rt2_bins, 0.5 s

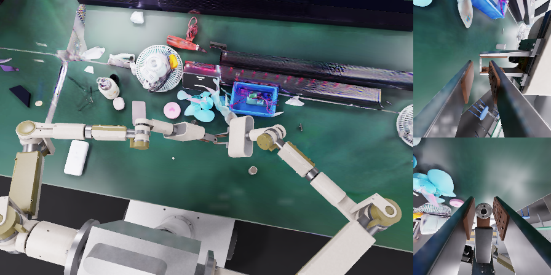R 454 -106 130, -10 64 -76, -99 -17 -1, 26. L 448 -69 149, 13 -76 -64, 11 -63 77, 22. Camera 205 -121 1420, 19 5 -98, 25 -97 0

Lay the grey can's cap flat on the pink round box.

0 128 128 128 128 128 128 183 130 122 122 128 128 129 240
